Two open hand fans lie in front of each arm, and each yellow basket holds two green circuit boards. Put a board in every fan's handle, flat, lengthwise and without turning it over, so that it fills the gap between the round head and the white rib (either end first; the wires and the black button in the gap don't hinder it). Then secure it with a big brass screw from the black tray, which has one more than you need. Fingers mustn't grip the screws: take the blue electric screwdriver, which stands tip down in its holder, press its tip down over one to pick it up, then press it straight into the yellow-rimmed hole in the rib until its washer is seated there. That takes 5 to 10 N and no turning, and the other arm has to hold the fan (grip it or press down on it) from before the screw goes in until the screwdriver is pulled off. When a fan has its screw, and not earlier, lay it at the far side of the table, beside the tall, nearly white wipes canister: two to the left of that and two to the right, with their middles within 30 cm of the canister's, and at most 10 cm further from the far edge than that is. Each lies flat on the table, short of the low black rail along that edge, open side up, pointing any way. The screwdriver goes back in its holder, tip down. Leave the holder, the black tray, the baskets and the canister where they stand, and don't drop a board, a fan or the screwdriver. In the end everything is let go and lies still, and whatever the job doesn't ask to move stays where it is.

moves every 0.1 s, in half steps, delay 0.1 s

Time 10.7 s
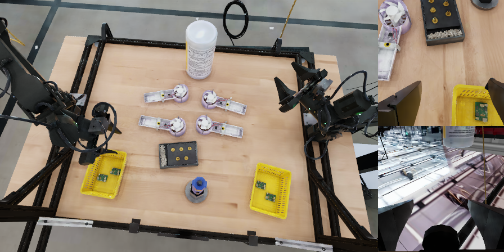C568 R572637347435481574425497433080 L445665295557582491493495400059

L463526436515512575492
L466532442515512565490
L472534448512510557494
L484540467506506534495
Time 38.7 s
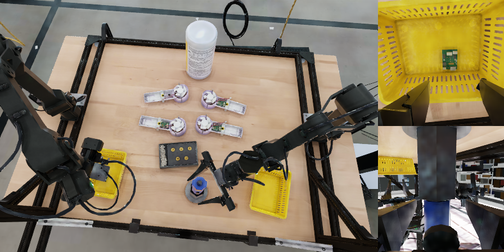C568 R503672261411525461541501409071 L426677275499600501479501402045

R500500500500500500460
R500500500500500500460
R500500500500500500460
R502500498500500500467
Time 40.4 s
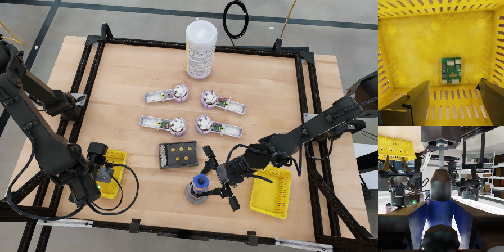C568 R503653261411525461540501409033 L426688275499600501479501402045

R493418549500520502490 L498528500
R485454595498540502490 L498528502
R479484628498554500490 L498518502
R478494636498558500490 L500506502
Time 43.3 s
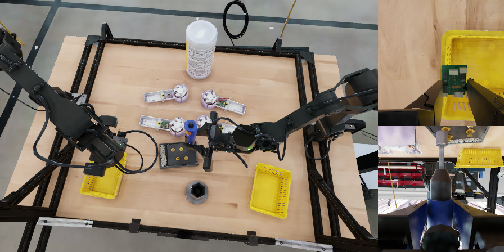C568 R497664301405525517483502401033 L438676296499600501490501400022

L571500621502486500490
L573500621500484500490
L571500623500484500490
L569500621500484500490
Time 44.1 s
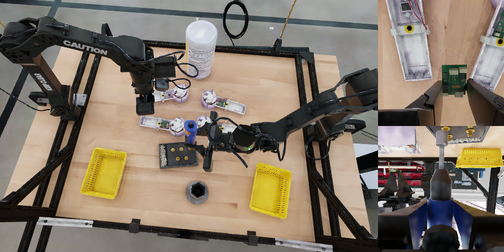C568 R497664301405525517483502401033 L466676342499600500511500401022

L534504558500492500490
L525514540
L518524529500498500490
L507518514
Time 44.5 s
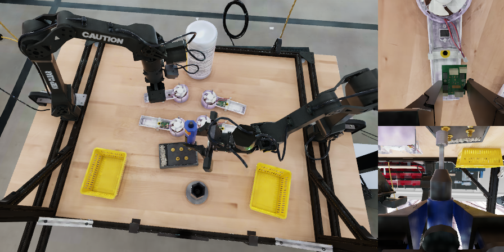C568 R497664301405525517483502401033 L472678352499600500516500401022

L502506506
hold
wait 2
L520514503
L539528507502498500490
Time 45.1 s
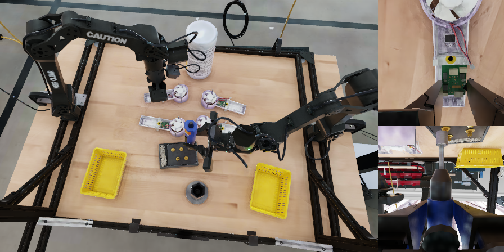C568 R497664301405525517483502401033 L473680353499600500516500401022

L537534507
L524532504
L514522503
L510514503
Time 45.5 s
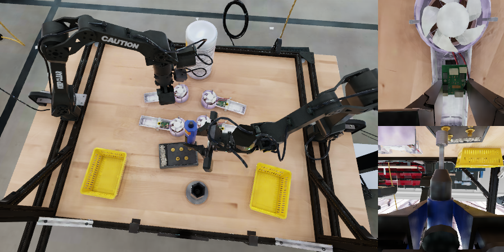C568 R497664301405525517483502401033 L479686354499600501517501401022

L508508503
L508508501
L506506500
hold
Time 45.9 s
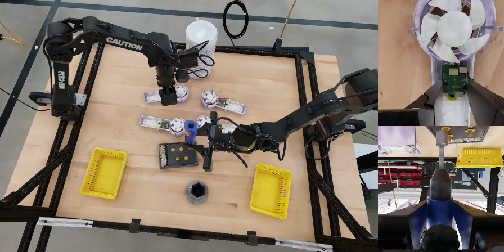C568 R497664301405525517483502401033 L480688354498600501517501401022

L500502500500500500514
L500502500500500500507
hold
hold
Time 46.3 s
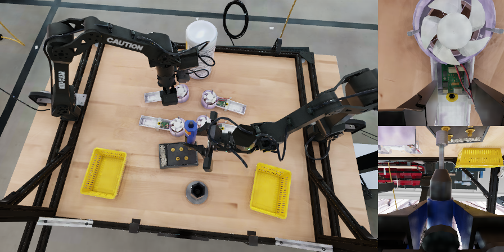C568 R497664301405525517483502401033 L481688354499600501517501401030

hold
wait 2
L504474498497506492500
L510446497497514484500
L526446492493530464516
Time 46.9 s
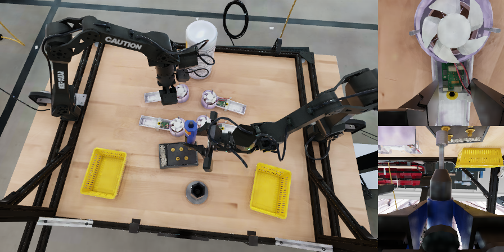C568 R497664301405525517483502401033 L481685354502600500515500401029

L535460487490542451516
L539474485490550443523
L539478485492550440514
L537480485492548442520
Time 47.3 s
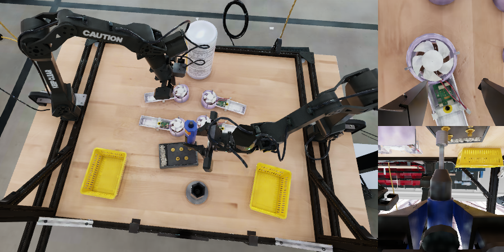C568 R497664301405525517483502401033 L488678352533594488485493401052

L537480485490546445513
L531482488493538454516
L525484488493534460509
L517488489494524472509
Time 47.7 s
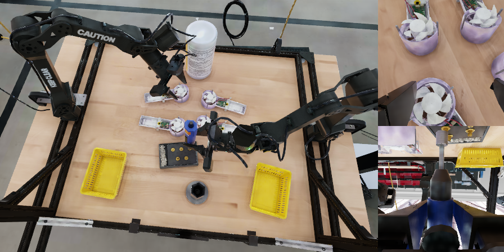C568 R497664301405525517483502401033 L495675349557576469455497411073

L512492495497516480500
L506496498499508490500
hold
hold
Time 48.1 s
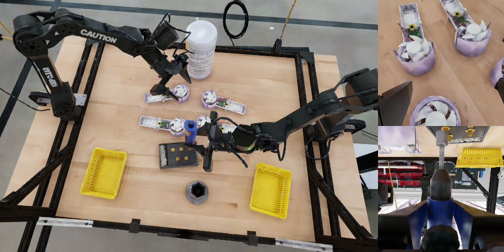C568 R497664301405525517483502401033 L497673348562568461447500415079

hold
R502506500
R502514500
R502516500
R500516502
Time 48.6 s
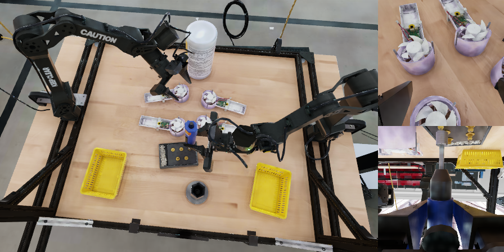C568 R497666301405525517483502401033 L497673348562568461447500415079

R502516500
R502514500
R502514500
R502512498
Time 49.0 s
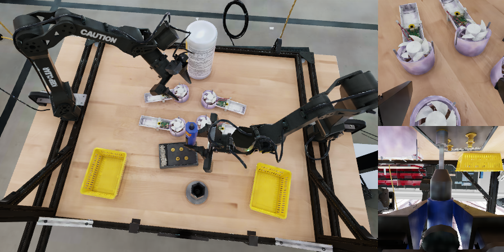C568 R497668301404524517483502401033 L497673348562568461447500415079

R502508498
R502506502
R504508500
R502508500
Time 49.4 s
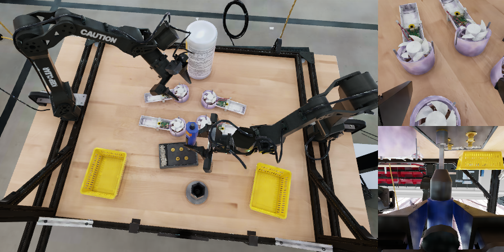C568 R497668301404523517482501402033 L497673348562568461447500415079

R502506500
R502506500
R502506500
R502506500
R502504500
R502506500
R502506500
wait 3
R500490500 L525500480500484500500
R498476500 L547500461498466500500
R496468500 L574500465498446500500
R496462500 L587498482498436500500
R519460513498506502490 L579502514498442498500
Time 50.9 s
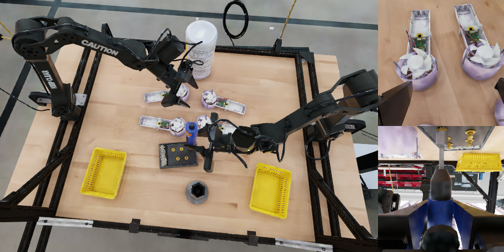C568 R497666301405526517483502401033 L507674342570568478470500405079

R542456525498510502490 L563506544498450498500
R582474550500516502490 L543520545500468500500
R607494571500520502490 L530530528500480500500
R611502592500524502490 L519536515500490500500
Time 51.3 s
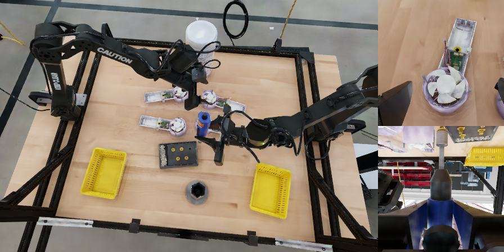C568 R509661308407526524476503403033 L519677349573568500500501400079

R600498605500524502490 L515538511500494500500
R576496617500524502490 L511540507
R559498624500522502490 L508542501
R538494608500518504490 L506540502
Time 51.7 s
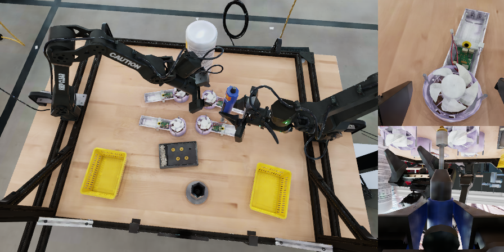C568 R528661330412526540459502409033 L521685350573568503503501400079

R528496590500514504490 L504540500
R516504561502510502490 L502522502
R511512539502506502490 L500508500
R503508518 L500500502500498500472
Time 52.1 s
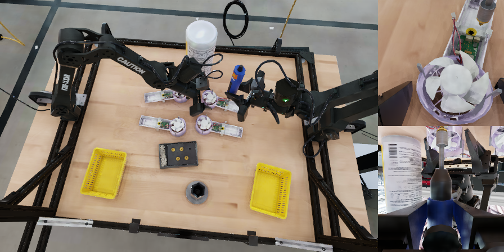C568 R533663346416526548451502413033 L522691350573568503503501400079

R501498508 L500500500500500500472
R498492500 L500500500500500500481
R498492500 L502498502500500500489
R498494500 L500500500500500500489
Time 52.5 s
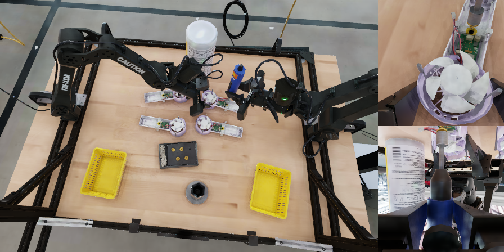C568 R534664347416526548451502413033 L522691350573568503503501400063

R498494500 L502498502500500500489
R498494500 L498502500
R498496500
hold
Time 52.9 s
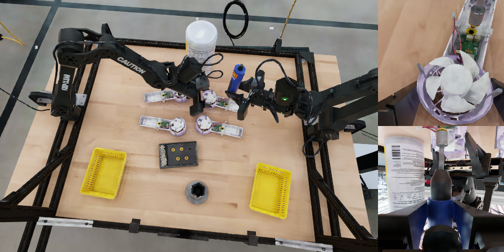C568 R534663347416525548451501413033 L522691350573568503503501400063

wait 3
R500502500
R500506500
R500510500
R500514500
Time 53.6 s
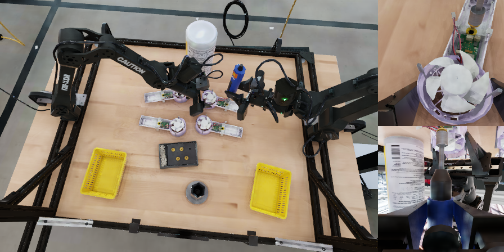C568 R533664347416525548451501413033 L522691350573568503503501400063

R502514500
R502514500
R502516500
R502518500
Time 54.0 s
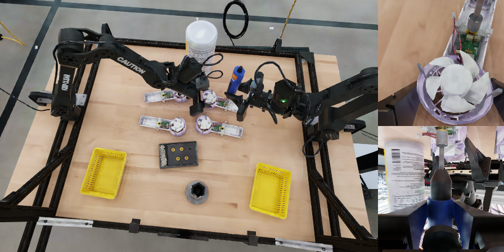C568 R533666347416524548451501413033 L522691350573568503503501400063

R504516498
R504516498
R504514498
R504510498
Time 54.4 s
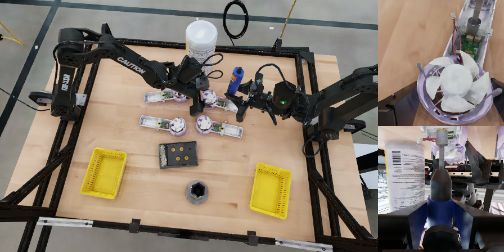C568 R534667348416523548450501413033 L522691350573568503503501400063

R500498500
R498488502
R496474502
R500470500
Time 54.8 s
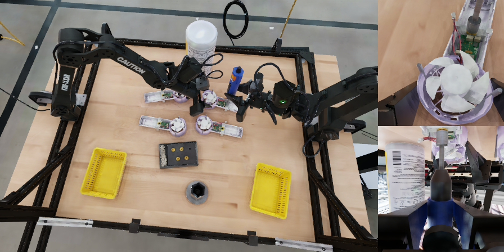C568 R534666347416525548451502413033 L522690350573568503503501400063

R500480500
R500494500
hold
hold
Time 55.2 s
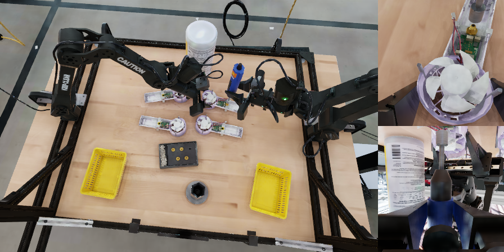C568 R533663347416525548451501413033 L522691350573568503503501400063

hold
R498468496 L500502500500500500518
R493438492 L502500502500500500518
R459448457498492502490 L500500500500500500514
R428476421498484500490
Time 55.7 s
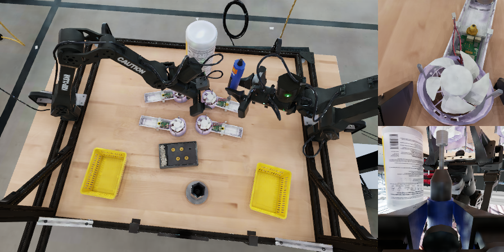C568 R532657346416525547452502412033 L522691350573568503503501400078

R409490400500480502490 L488474499
R405494399500478502490 L476444500
R403498399500480502490 L436442497500512502500
R403496399500480502490 L399454495502524504500
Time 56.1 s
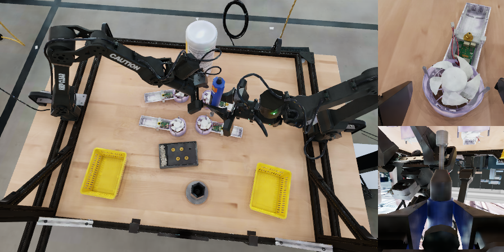C568 R514654327409524535464502407033 L518684350573568502502501400079

R411498406500482500490 L404468453503536508500
R418498414500482500490 L427474411503542508500
R435502430498486500490 L453478399501538508500
R448506446498488500490 L466484414500530506500
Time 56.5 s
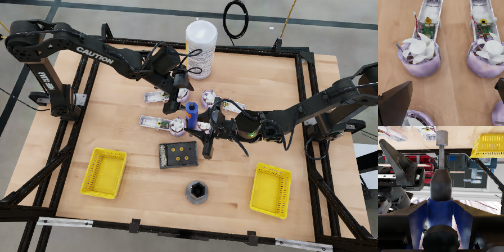C568 R496655308406524523477502403033 L502676339569571485478501402079

R465524462500492500490 L480486439500520504500
R474538472500494502490 L485490455502514502500
R485546487 L495494480500508500500
R494544496 L498498494
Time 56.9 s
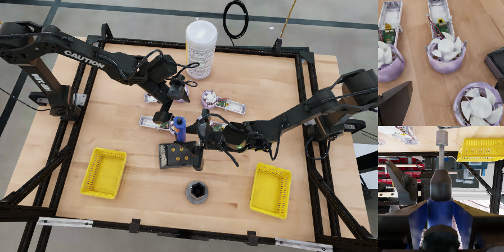C568 R489660301404524518482501402033 L498674327564573477465501406079

R500526500
R502512500
hold
hold
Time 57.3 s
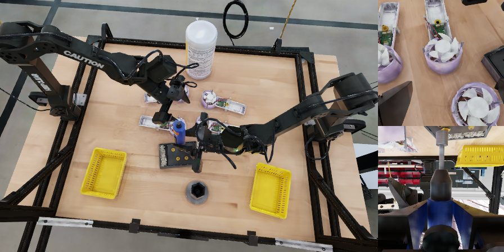C568 R489665301404523518482501402033 L498674327564573476465500406079

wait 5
R502502500
R502506502
R502510502
R500512500
R500514500
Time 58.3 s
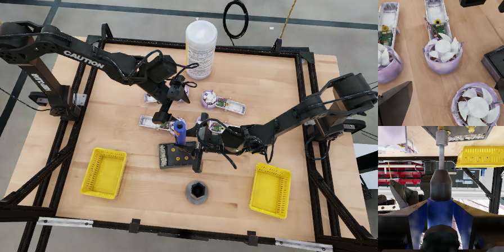C568 R489666301404523518482501402033 L498674327564573476465500406079

R500514500
R502512500
R502512500
R502510500
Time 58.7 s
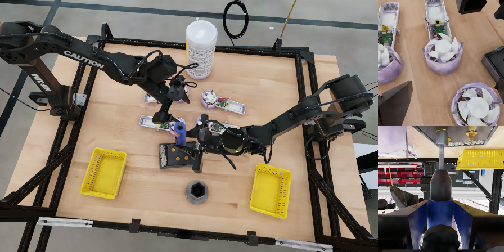C568 R490668301404523518482500402033 L498674327564573476465500406079

R500506500
R500492502
R500480500
R498472500
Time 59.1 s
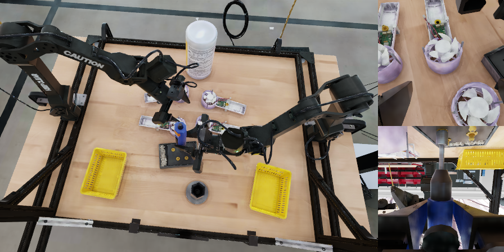C568 R490668301404523518482501402033 L498674327564573476465500406079

R498470500
R510460505
R523450510
R558468532 L524512496500494500500
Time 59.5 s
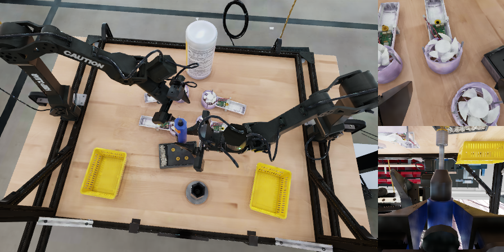C568 R491660302404523518482501402033 L498674327564573476465500406079

R589492546500502498490 L545526489500488500500
R608506556 L559536486500484500500
R608504556502504500490 L565538487500484500500
R596504551 L553536488500488500500
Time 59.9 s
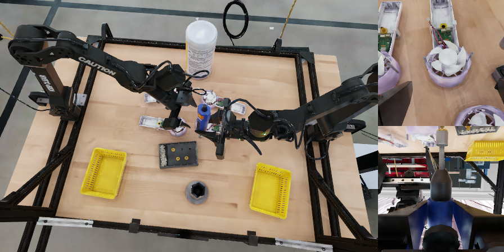C568 R508657311405524519480501402033 L506679325566573481472501404079

R585504544 L541530491500490500500
R565508534 L530528496500494500500
R550518527 L526530496500494500500
R529528514 L518532497
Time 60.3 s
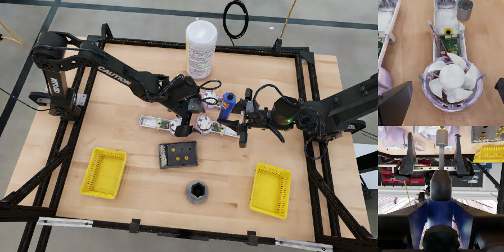C568 R524658319405524520479501402033 L514686323567573485477501403079

R513532507 L514530497
R504522500 L508518497
R500508500 L504504500
L502498502500500500472
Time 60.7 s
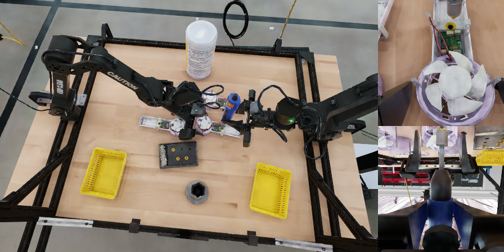C568 R527662321405523520479501402033 L516691323567573486478501402079

L502498500500500500472
L502500500500500500482
L502498500500500498489
L502500500500500500489
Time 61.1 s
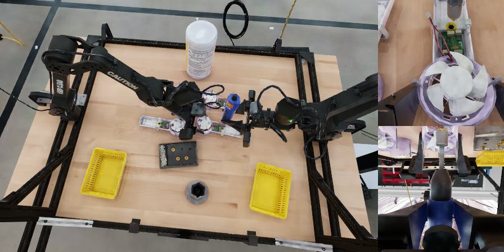C568 R527663321405523520479501402033 L516691323567573486478501402063

L498502500500500500489
hold
hold
hold
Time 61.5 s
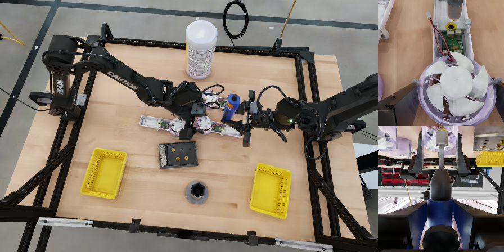C568 R527663320405523520479501402033 L516691323567573486478501402063

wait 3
R504508500
R506512502
R506516502
R502514502
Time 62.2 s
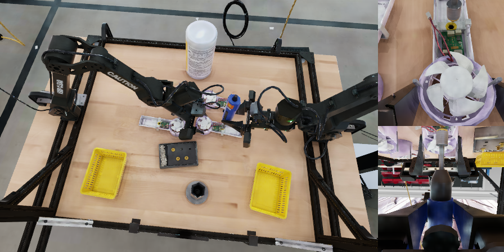C568 R528664321405523520479501402033 L516691323567573486478501402063

R500514502
R502514500
R504514502
R504516500
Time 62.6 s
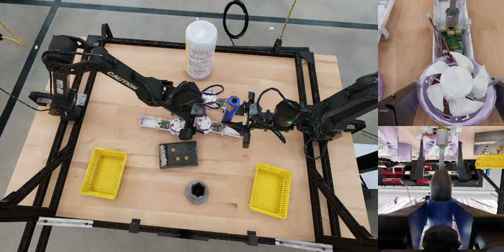C568 R528666321405523520479501402033 L516691323567573486478501402063

R504516498
R504514500
R504510500
R502508500
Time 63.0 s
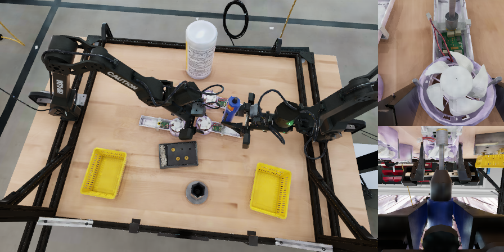C568 R528667321404521521479500402033 L516691323567573486478501402063

R500498500
R498486502
R496476500
R498470500
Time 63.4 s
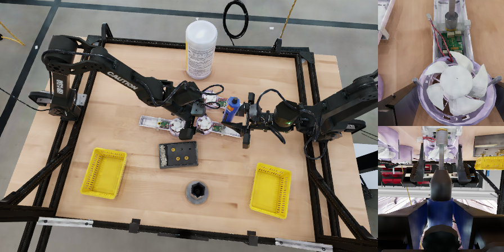C568 R528667321405523520479501402033 L516691323567573486478501402063

R500478500
R500492500
hold
hold
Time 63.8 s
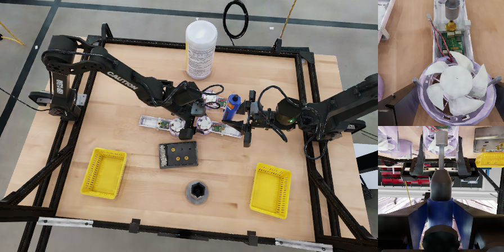C568 R528664321405524520480501402033 L516691323567573486478501402063

hold
L502500502500500500518
L502500500500500500518
L500500500500500500514
hold
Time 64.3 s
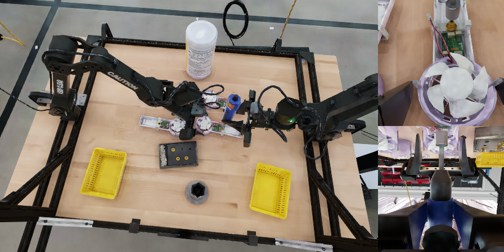C568 R528663321405523520480501402033 L516691323567573486478501402078

hold
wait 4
R485476493 L490470501
R469456486 L482440505
R423462465 L440432508
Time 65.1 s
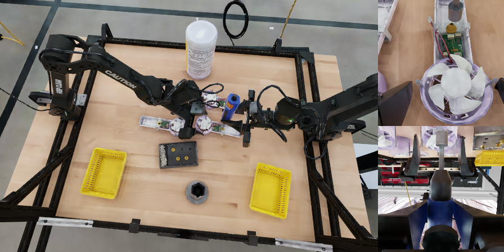C568 R526661320405523520480501402033 L515687323567573486478501402079

R388484450 L405440511500500496500
R369492441 L377466517498502494495
R369492441500498502490 L369486523497502492495
R386496450 L371494541497502492494
